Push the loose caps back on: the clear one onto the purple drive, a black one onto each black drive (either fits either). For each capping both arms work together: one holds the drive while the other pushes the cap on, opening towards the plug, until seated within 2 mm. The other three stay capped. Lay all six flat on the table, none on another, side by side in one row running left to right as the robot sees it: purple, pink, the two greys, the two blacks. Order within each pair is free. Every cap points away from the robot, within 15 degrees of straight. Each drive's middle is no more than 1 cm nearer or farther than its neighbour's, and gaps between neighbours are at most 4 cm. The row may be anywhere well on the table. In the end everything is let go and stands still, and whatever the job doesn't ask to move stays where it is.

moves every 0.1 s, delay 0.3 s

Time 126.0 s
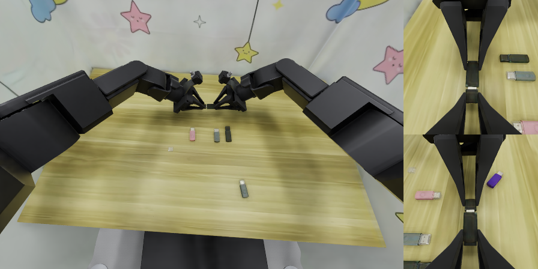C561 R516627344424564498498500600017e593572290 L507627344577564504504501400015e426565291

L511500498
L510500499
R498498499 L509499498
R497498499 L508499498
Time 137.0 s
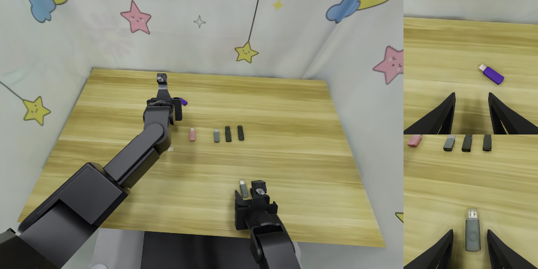C561 R537637275490564576599501512028e589596180 L476628347497565576600500503043e428599252

R498500498499500500484 L483501476
R498500498500500500484 L481499474
R498490498 L478498472
R498479498 L478499472
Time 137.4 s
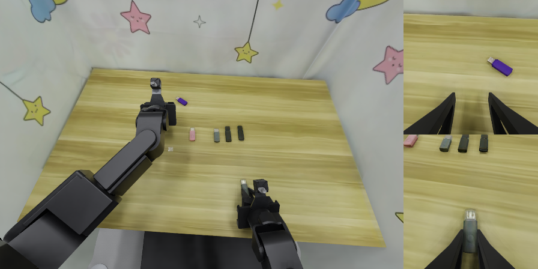C561 R537637275490564576599500512017e590596180 L470628340497565576600501503043e423599246

R490473512 L481498475
R482470526503502502490 L485498478
R472478546504504502490 L489498482
R462483557504505503490 L490498485
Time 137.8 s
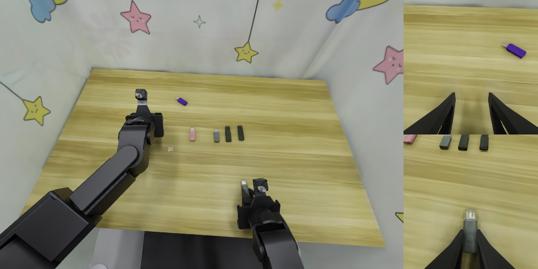C561 R537635274491567573599499513017e587598183 L461628330496565576600502503043e416598237

R460493561503504502490 L493499488
R461498558501504501490 L496499491
R464500554500504500490 L499500494
R464498553501503501490 L501500496
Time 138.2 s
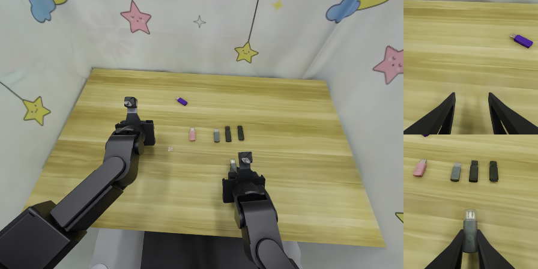C561 R525629294494565576600500508017e573606197 L457628325496565576600502503043e411596231

R471500543501503500490e476504552 L501500497
R478501536500503500490e485501547 L501499498
R482507521 L501500498
R489514510 L501500498
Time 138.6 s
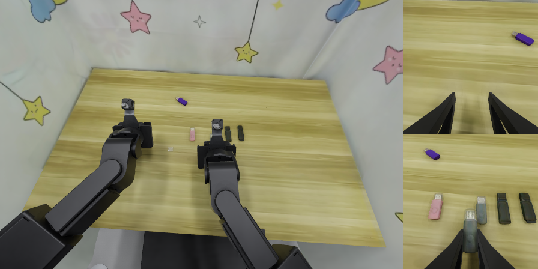C561 R512629314498565576600501501017e559611216 L456628324497564576600502503043e410596230

R493515501 L501500498
R495513498e507499510 L501500498
R498510498e510499512
R496506501502498498490
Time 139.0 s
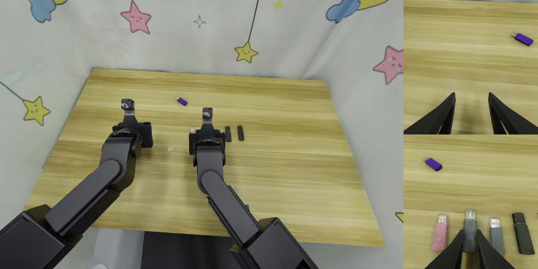C561 R507634321498565576600500503017e556611226 L456628323497565576600501503043e410596230

R500503501
hold
R498499499
R498499499
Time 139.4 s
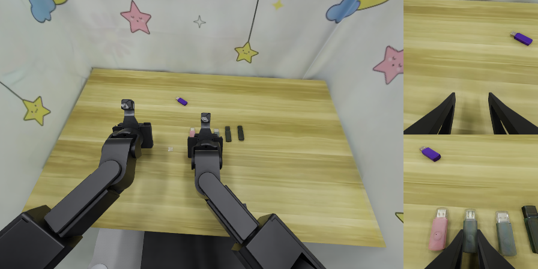C561 R507637320498565576600500502017e558611228 L457628323497565576600501503043e410596229

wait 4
R500499499500500500514
R500498500500500500514
R500498500500500500513
R500498500e504499505
R501490500e507499508
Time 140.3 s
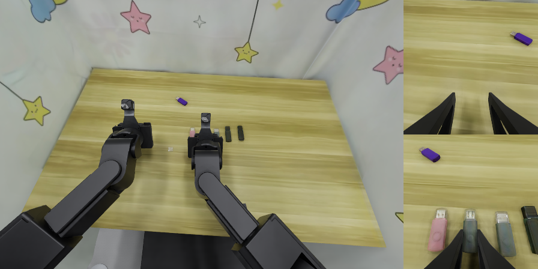C561 R506637320498565576600500502027e558611229 L457628323497565576600501503043e410596229

R499481502
R499476505502498500500
R498471510504497501500
R493477522504488501500e520495531
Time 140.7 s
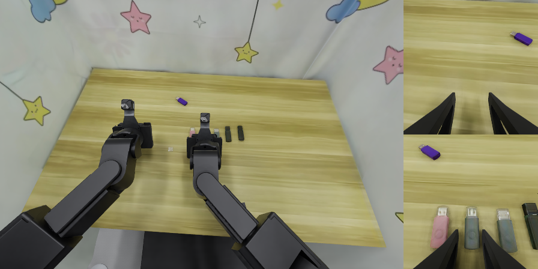C561 R506637319499568574600500501029e559611231 L457628323497565576600501503043e410596229

R488484532504481500500e529492542
R489487542505477498500
R485492544502475499500
R486496545502475498500 L507500495
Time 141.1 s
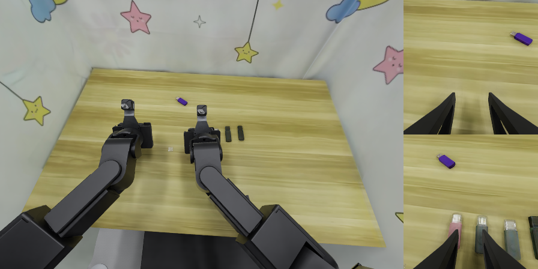C561 R501630325485566574598502518029e563609240 L457628323497565576600501503043e410596229

R489497547502476498500 L514500489
R488499544501476498500 L527500480
R488501544501476497500 L540501474
R492504538501480497500 L546502470500503498500
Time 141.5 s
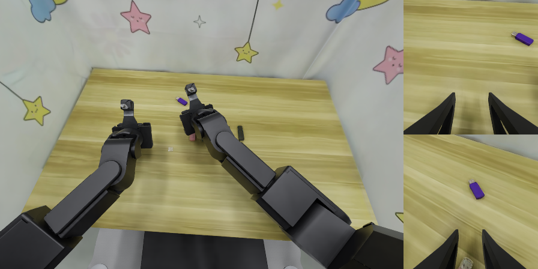C561 R491628340456564563584504554029e571602260 L456627322495564577600502505043e412597228

R497506533500484497500 L544501470
R500513518499491498500 L538503474
R502518511499498498500 L533503479
R500517503 L520506488
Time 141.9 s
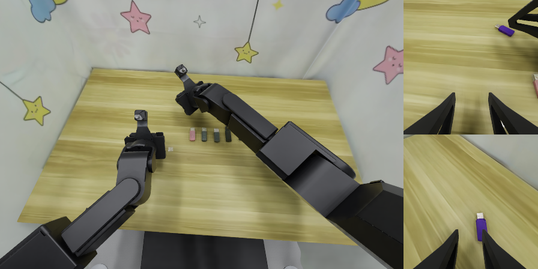C561 R484626354438563547562502578029e572592278 L469627313495563577600502505043e418601225

R496517498 L513511493
R494508497 L506516496
R495502498 L505520497e509504493
R495498499 L504515497e508503494
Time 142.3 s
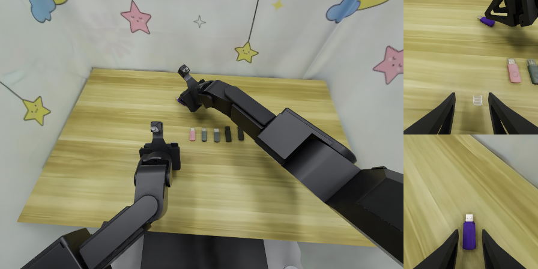C561 R486633358439564547562501579029e571588283 L477628308497563578600500504043e424604222

R495498498 L502509498
R495498498 L500504501
R495497498 L500503502
R495497499 L500503501
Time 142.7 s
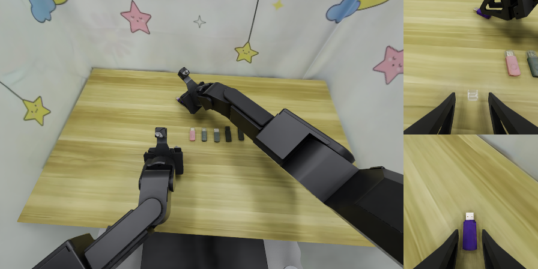C561 R486634357439565546562502579029e571588283 L479633306498564577600500502043e425605220

R497498499 L500503501
R498499500 L501502501
hold
hold
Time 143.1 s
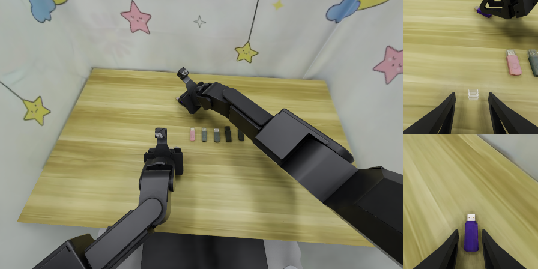C561 R485634357439565546561501579029e570588283 L479633306498564577600501502043e426605220

hold
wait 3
R503500500500500500514 L500502501
R505501500500500500514 L500505502
R506504501500500500508 L501507501
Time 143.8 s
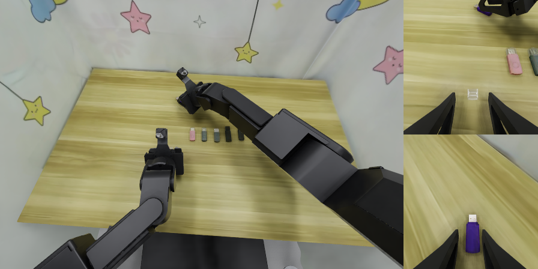C561 R485634357439564546561501579029e570588283 L479634306498564577600501502043e426605220

R507507502 L501507501
R507507501 L501505501
R507510501 L500505501
R506509502 L500505501
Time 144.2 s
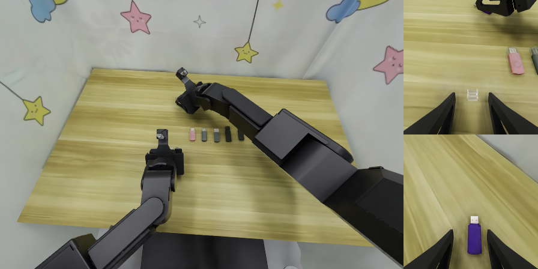C561 R484634357437563546560501580042e570588283 L479636307498564577600501502043e426605220

R506510501 L500504501
R506507501 L500503500
R504503501 L499503500
R504502501 L499503500
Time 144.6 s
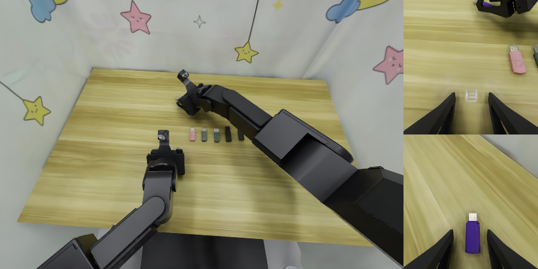C561 R486637357438564546560501580042e570588283 L480637307498564577600501503043e427605220

R504503501 L499503500
R503503500 L499503500
R503502500 L499502500
R502501501 L499502499
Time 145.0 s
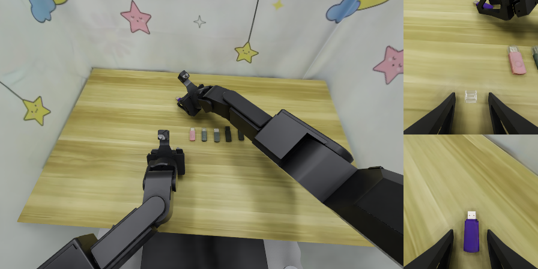C561 R486637357438564546560501580042e570588283 L480637307498563577600500502043e427605220

R502500501 L499502500
R503501501 L499502500
R502501500 L499502500
L499502500
L499502500
R500500500500500500460 L499502500499499500460
R500500500500500500460 L499501500499499500460
R500500500500500500472 L499501499499500501472
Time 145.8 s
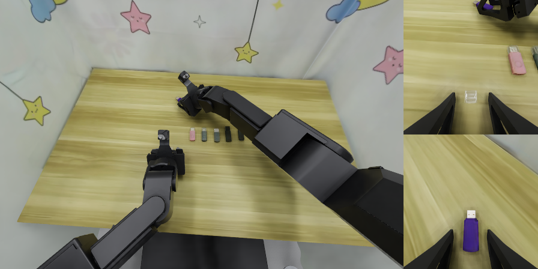C561 R486637357438564546560501580042e570588283 L480637307498563577600500502043e427605220

R500500500500500499484 L501501499499501501486
R500499500500500500484 L501501499499501500486
R500500500500500500484 L501500499500501500486
R500493500 L501490499
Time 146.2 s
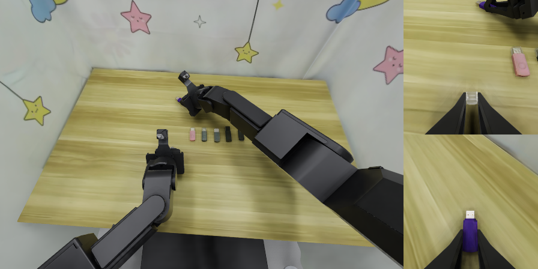C561 R486637357438564546560501580017e570588283 L479637308497564577600500504015e427606220

R500487500 L500481499
R499478500 L504474505502507499490
R501471501 L506468513505513498490
R512474498501494503490 L504474523507519497490
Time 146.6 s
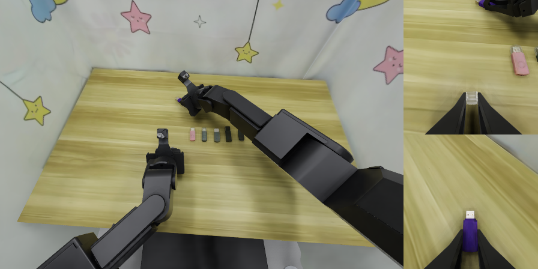C561 R486637357439565545560501580017e571588283 L479637307496567574600501504015e426605222

R521482493501488502490 L507481527508524497490
R536492494501486500490 L502487527508525499490
R539492495502484500490 L501492528506525499490
R538492494502484500490 L498496529506524500490
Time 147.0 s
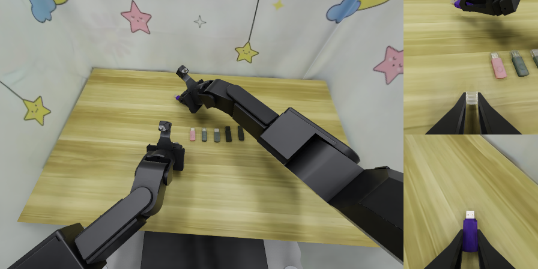C561 R488630353434565538552502586017e576586283 L485631312521563575597496476015e417600228

R537495492501484500490 L499497529506524499490
R539498491500484500490 L501499527506524500490
R539499493500484499490 L500501527505524500490e491478537
R536499496500486498490 L500502527504524500490
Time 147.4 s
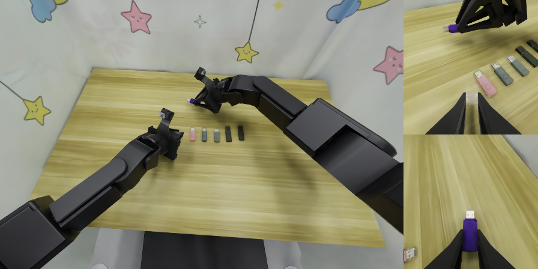C561 R502628348426563521527500596017e588579286 L489629321553556564580493441015e407591240

R532498497500489499490 L498503530504522500490
R523499498500491499490 L500503530504523500490
R518499498500492499490 L502502530504523499490
R506498500500496499490 L506503527504521499490
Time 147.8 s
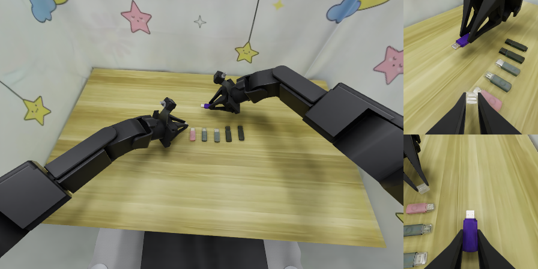C561 R514627344422563503504500600017e594572289 L492629328575550543552495414015e405583255

R498497502501499499490 L507503523503518500490
R492497501 L506503517502511501490
R489496500 L507501514501506501490
R487496500 L510500507501504501490
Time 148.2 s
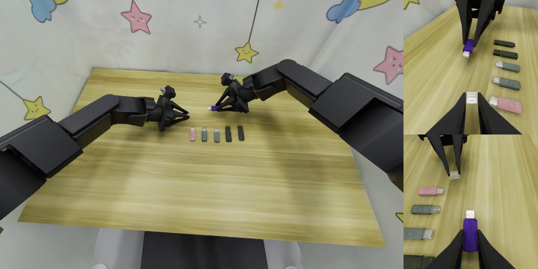C561 R518628343424565497497500600017e595568291 L494629336588545518521499402015e411575273

R483495499 L513498506
R486495499 L516494505
R491495499 L517493504
R495496500 L512493504
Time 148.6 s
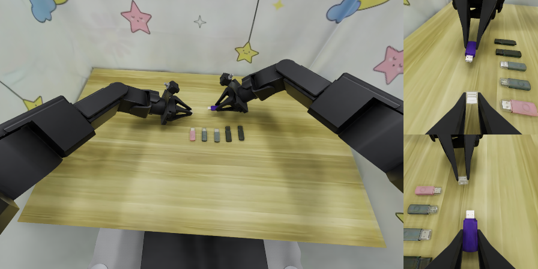C561 R516629344425566498497500600017e595568292 L497630340588546514517498401015e417572280

R495496500 L507493502
R495496500 L502494502
R495496499 L502495502
R496496499 L502495502
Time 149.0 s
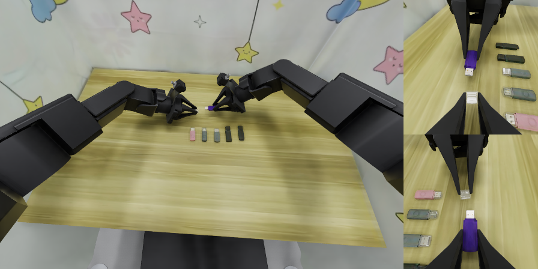C561 R515629343424565498497500600017e594569292 L501630341588546514516499401015e419572281

R497498500 L502495502
R497498500 L501496501
R498499500 L502496500
L501498499
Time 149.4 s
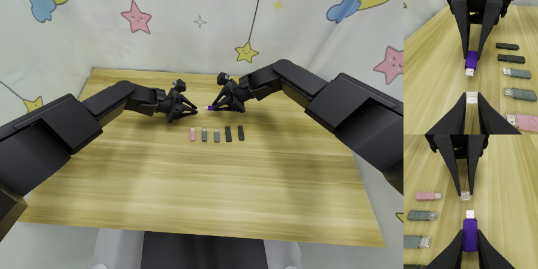C561 R515628343424565498497500600017e594569292 L500629341588546514516499401015e419572282

L501498499
L501498499
hold
hold
